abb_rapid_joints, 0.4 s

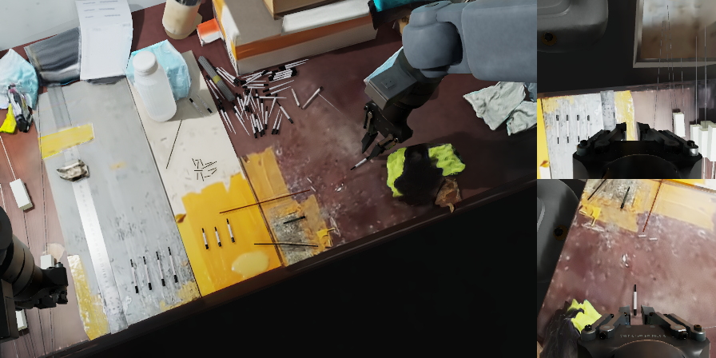R joints -137 -61 62 73 49 3 -44, 519 -213 27, -5 21 -98, 96 27 0, 16. L joints 103 48 -40 -101 33 -44 16, 423 350 137, 0 0 -100, 9 100 0, 15. Camera 162 125 944, 38 -15 -92, -36 -93 0
T_ROB_R: MoveAbsJ [-136.6,-60.9,61.7,73.2,48.9,3.4,-44.5], vmax, fine, tool0;
T_ROB_R: g_MoveTo 15.5;
T_ROB_L: MoveAbsJ [102.6,48.1,-39.8,-101.3,32.7,-43.6,16.3], vmax, fine, tool0;
T_ROB_L: g_MoveTo 14.7;

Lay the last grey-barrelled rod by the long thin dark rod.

T_ROB_R: MoveAbsJ [-136.8,-61.1,61.5,73.2,48.9,3.3,-44.3], vmax, fine, tool0;
T_ROB_R: g_MoveTo 15.8;
T_ROB_L: g_MoveTo 16.2;
